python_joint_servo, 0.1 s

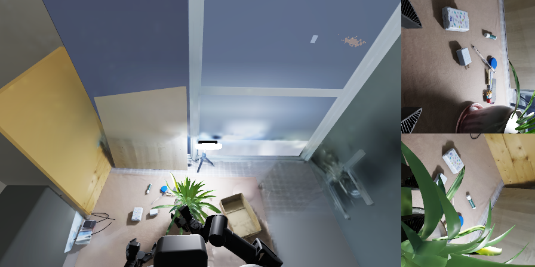R joints -22 -32 46 -133 -63 56 -37, 388 68 188, 57 58 -58, 70 -71 -1, 38. L joints 60 17 3 -144 10 24 3, 266 231 94, 81 -10 -57, -14 -99 -3, 108. Camera -44 -51 1292, 70 0 -72, 2 -100 3
right.servo_j([-0.387, -0.567, 0.810, -2.329, -1.104, 0.978, -0.639])
right.gripper.move(0.038)
left.servo_j([1.041, 0.289, 0.055, -2.508, 0.179, 0.425, 0.053])
left.gripper.move(0.108)

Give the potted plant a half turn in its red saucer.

right.servo_j([-0.450, -0.710, 0.827, -2.352, -1.041, 0.936, -0.369])
